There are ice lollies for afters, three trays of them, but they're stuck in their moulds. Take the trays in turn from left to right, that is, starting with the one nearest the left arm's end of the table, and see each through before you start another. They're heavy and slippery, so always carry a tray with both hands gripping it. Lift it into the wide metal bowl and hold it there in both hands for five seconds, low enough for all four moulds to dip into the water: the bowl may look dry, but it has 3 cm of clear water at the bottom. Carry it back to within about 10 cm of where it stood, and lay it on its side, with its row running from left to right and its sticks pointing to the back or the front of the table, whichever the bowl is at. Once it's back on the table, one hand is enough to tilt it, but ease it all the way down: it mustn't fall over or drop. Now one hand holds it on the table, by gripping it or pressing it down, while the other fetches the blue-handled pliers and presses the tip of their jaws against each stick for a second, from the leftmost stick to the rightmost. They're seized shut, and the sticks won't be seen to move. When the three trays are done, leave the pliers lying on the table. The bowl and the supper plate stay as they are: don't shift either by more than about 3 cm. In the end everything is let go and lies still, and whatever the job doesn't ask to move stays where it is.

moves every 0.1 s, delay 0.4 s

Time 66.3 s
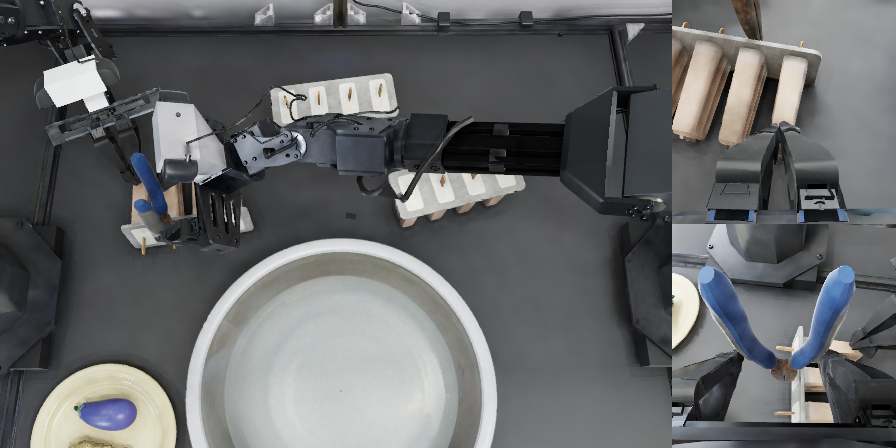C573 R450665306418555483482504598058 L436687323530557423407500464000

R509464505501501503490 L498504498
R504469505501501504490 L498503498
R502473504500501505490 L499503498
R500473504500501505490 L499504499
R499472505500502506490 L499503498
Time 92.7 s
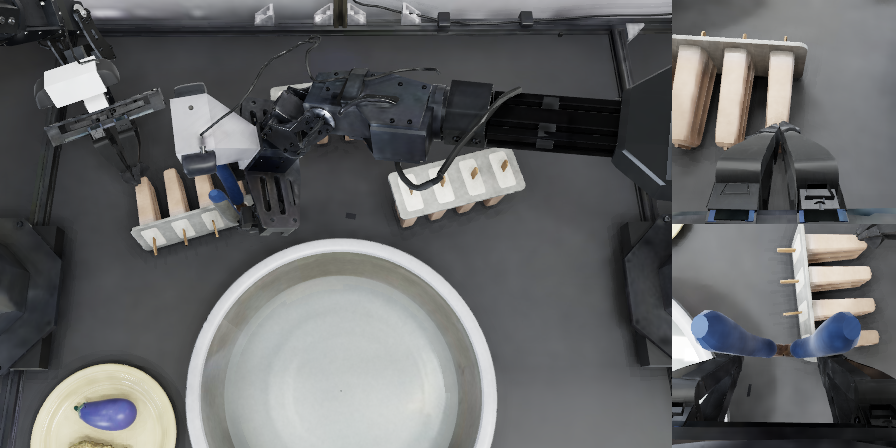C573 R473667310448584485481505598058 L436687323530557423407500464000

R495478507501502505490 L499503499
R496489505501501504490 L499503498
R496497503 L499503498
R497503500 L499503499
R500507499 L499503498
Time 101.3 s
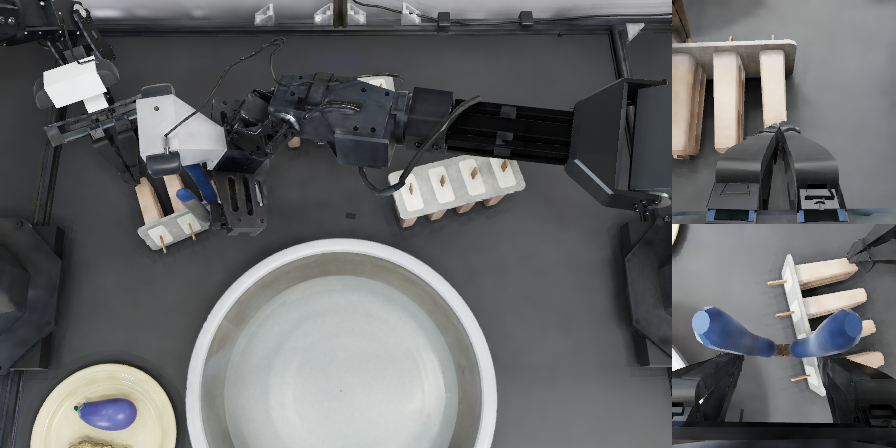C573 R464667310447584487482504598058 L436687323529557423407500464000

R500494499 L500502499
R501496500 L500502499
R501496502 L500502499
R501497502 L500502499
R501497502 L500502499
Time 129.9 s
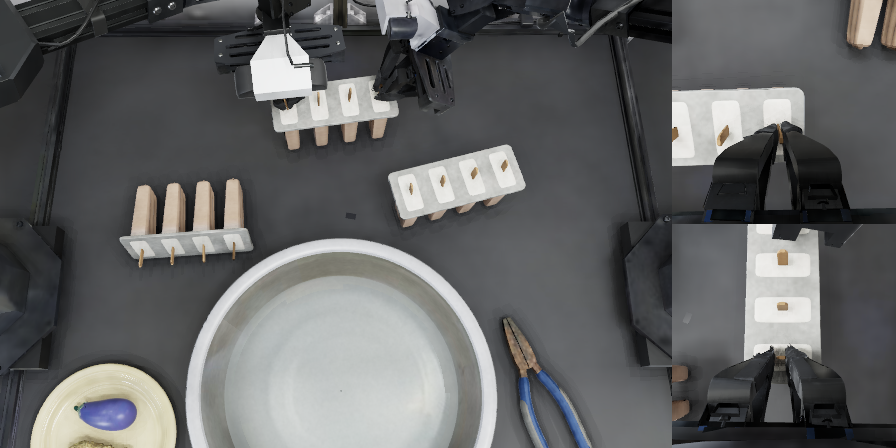C573 R515674350439578489485503599008 L487673343501596473401498489003

R500488505 L500489504
R500490504 L500491504
R500493503 L500494503
R500496502 L500496502
R500497502 L500498502
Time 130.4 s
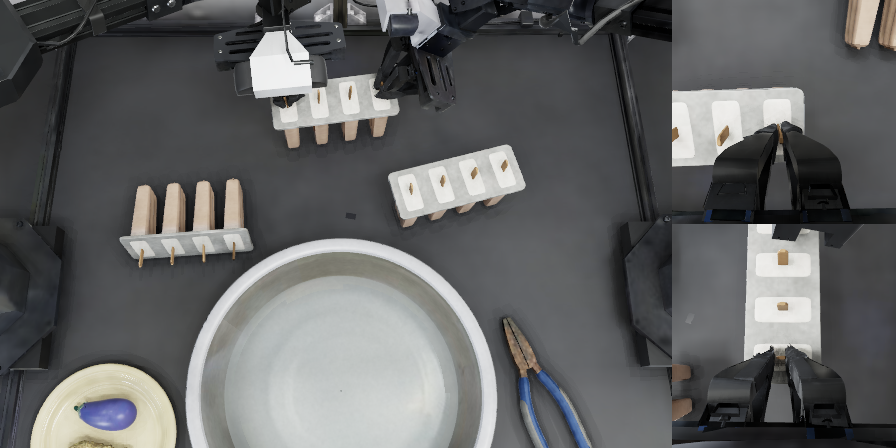C573 R515673350439578489485503599008 L487671343501596474401498489003

L500499502
hold
hold
R500491501 L500492501
R500483500 L500483500
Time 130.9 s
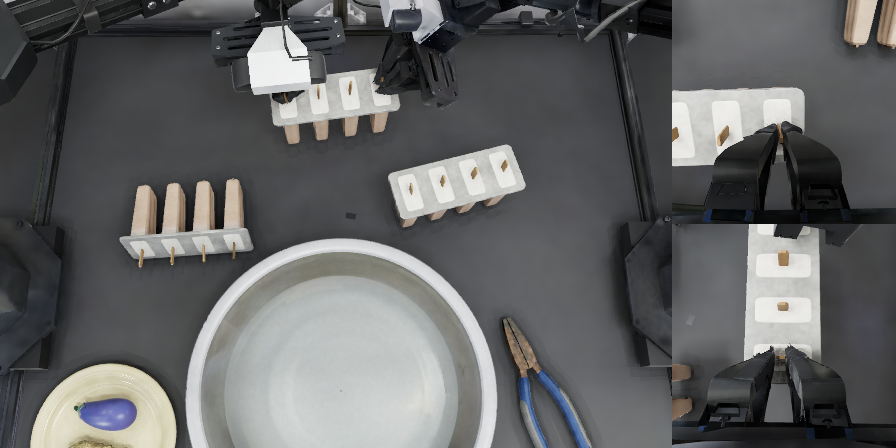C573 R515671350438578490485501599008 L487670344502597475401499489003

R500466496 L500466496
R500453492 L500453492
R500446479 L500445480
R500445468 L500444469
R500459461 L500458462
R500472459501500499493 L500471461499502501498
R500482459 L500480462
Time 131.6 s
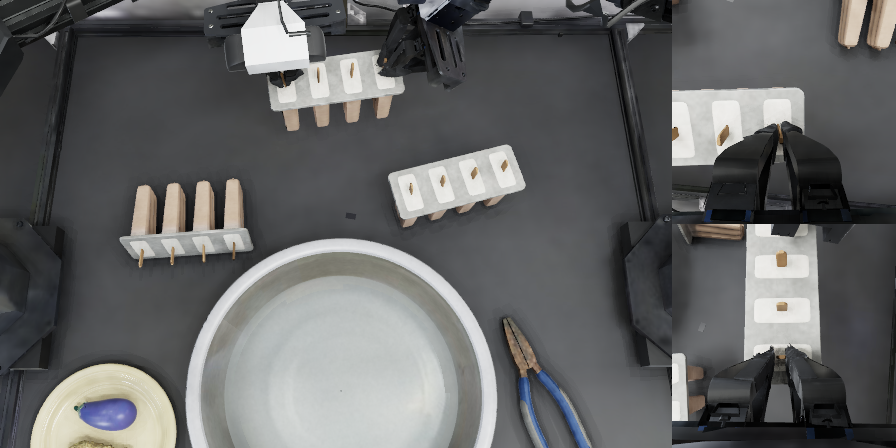C573 R515658349437577490487502599008 L487657343503597475401500488003

R500492468 L499490471
R500500465499499498493 L499497469499502502498
R500504460499500498493 L500502464499504502498
R500505453499501498493 L500502458499503502498
R500507462 L500503467499503502498
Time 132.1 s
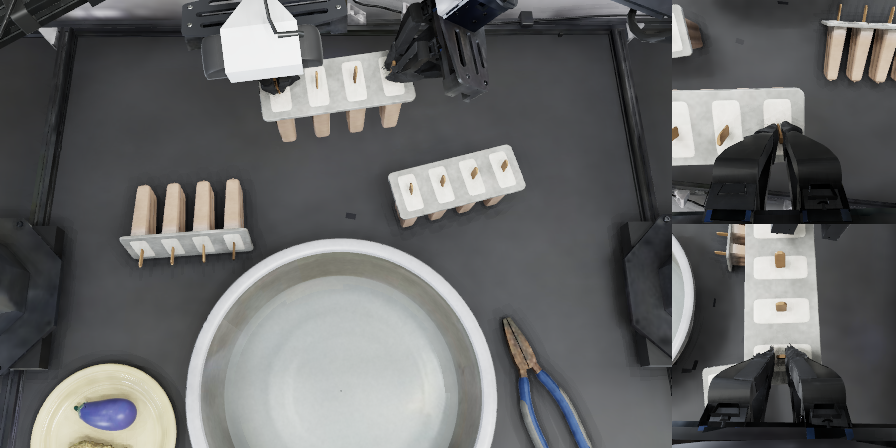C573 R516640335436577492488501599008 L488639329504597476401501488003

R500509462 L500506467499503502498
R500510460500501498493 L500507464499503502498
R500509452 L499507458499503502498
R500510462 L499507467499503502498
R500511463500500498493 L499509468499503502498
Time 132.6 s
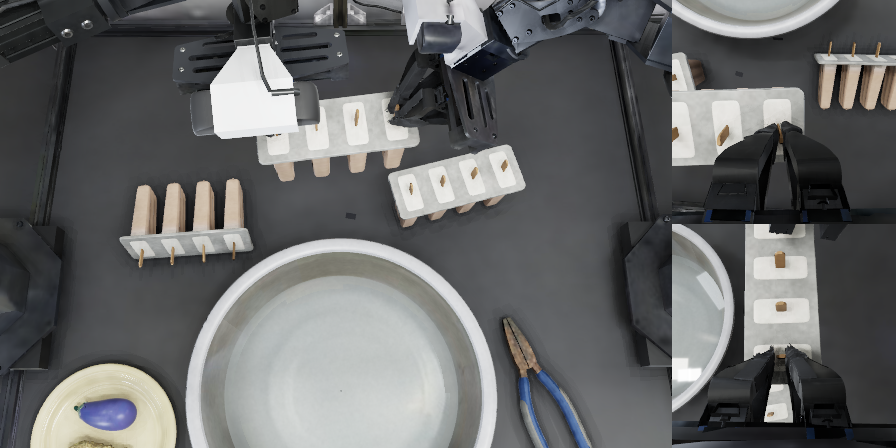C573 R516637321436577493491501600008 L488637315503597476400501491003

R500512461 L500509466499503502498
R500512453500501498493 L500509459499503502498
R500514451 L500512457499503503498
R501517452501500498493 L500513458499503502498
R500518457 L500515461499503502498
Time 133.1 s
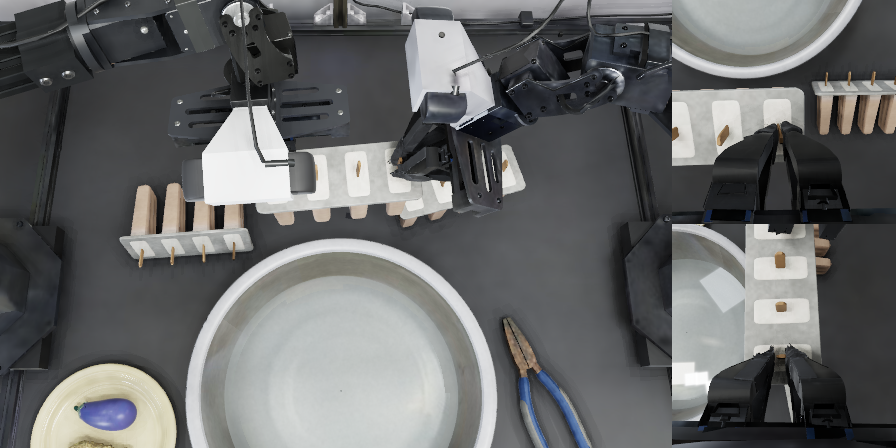C573 R516637306436577495495502600008 L488637302503597475400501495003

R500521457502499498493 L500518462500503502498
R500524457502499498493 L500521462500503502498
R501525458502499498493 L499522463500503502498
R500531461502498498493 L499528465500502503498
R500537463503498498493 L498534467500502503498
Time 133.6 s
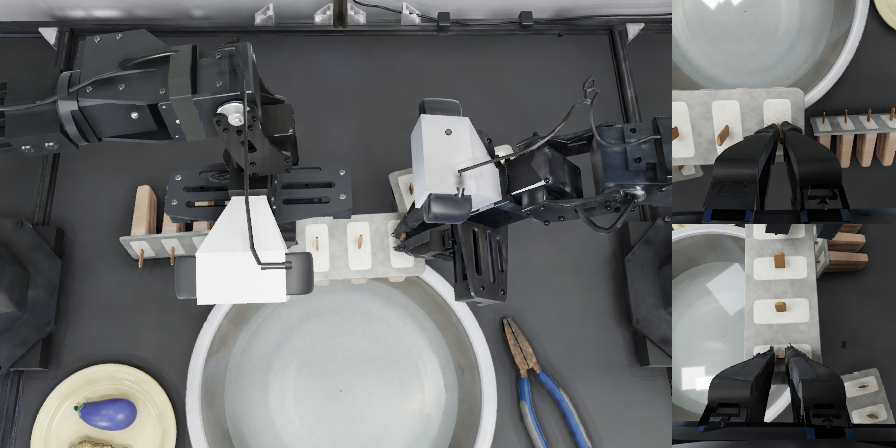C573 R516639288436577496499504600008 L488639284501597475400501499003

R499541463503498498493 L499538467500501503498
R500534472503497497493 L499531477500501503498
R501539478503496497493 L500536482500501503498
R501545483503497497493 L500540486500500503498
R502547483503497497493 L500543485500500503498
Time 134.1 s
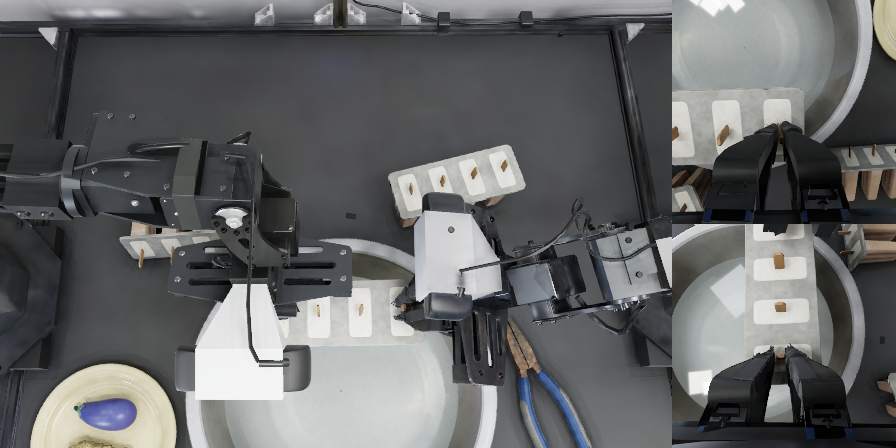C573 R517646273435576498502505600008 L488646270502597475400502501003

R502541485503496497493 L500537487
R502536489503496497493 L500533491
R502533492503496498493 L500529495
R502530494503497498493 L500527497
R502527494503497498493 L500524497
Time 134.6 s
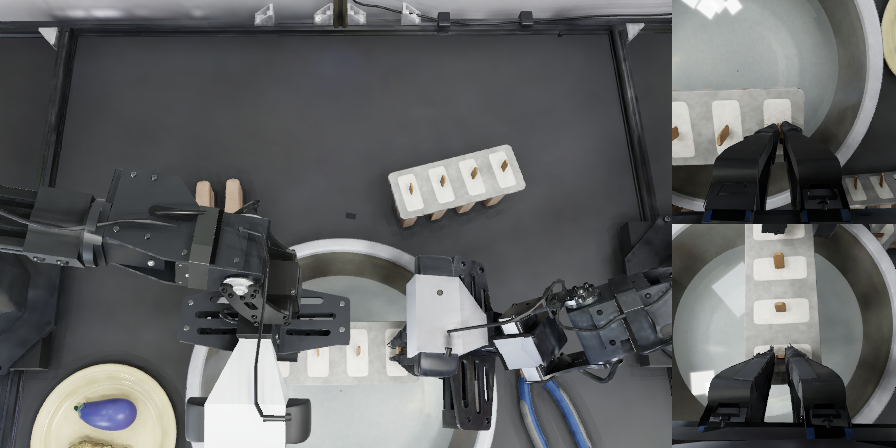C573 R516657265435576498503506600008 L487657262501597475400501502003

R503525495503496497493 L500522497
R503521496503496497493 L501518498
R503521495503496497493 L500518499
R503522496503497498493 L500519499
R503523496503497498493 L500520499
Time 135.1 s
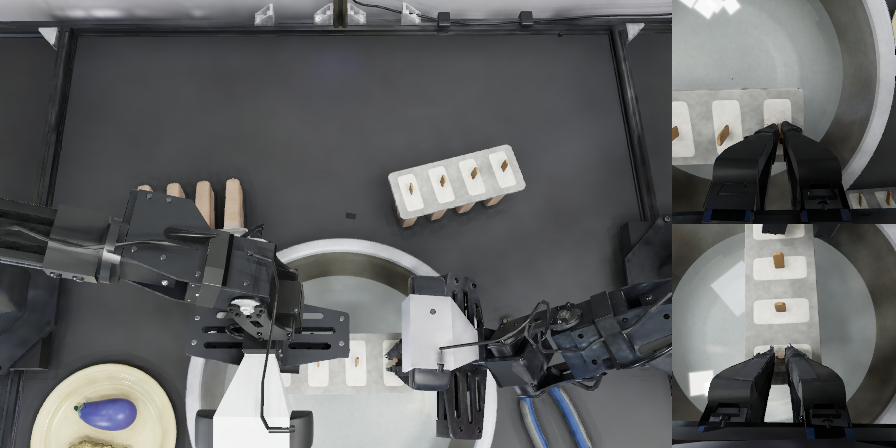C573 R516664263435576498503505600008 L487664261500597475400501502003

R503520496503497498493 L500518499
R503517496503496497493 L501514498
R503515496502496497493 L500512498
R503514496502496498493 L500512499
R502514496502497498493 L500511499
